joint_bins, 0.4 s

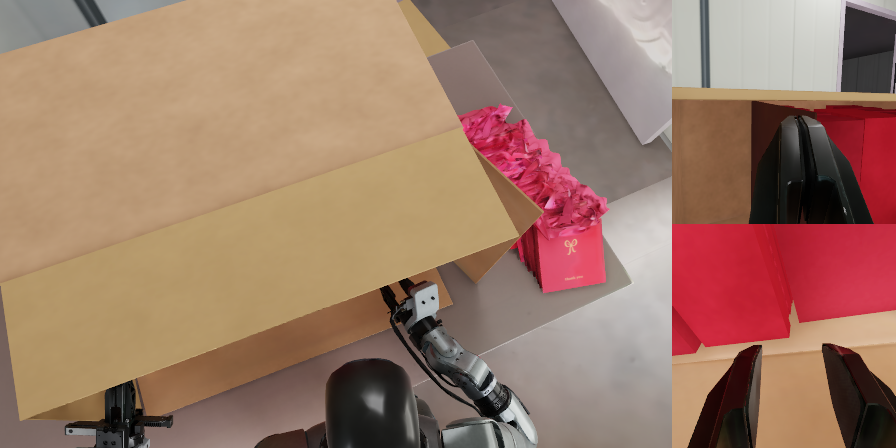R joints -14 -34 13 -43 58 33 -22, 297 -65 121, 87 44 -23, 37 -89 -27, 32. L joints 38 49 117 -23 -112 40 -21, 126 322 425, 90 -10 43, -11 -99 1, 0. Camera 47 50 1117, 35 -2 -94, -6 -100 -1

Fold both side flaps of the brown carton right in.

173 110 83 113 129 111 165 69 112 107 136 131 155 159 99 0
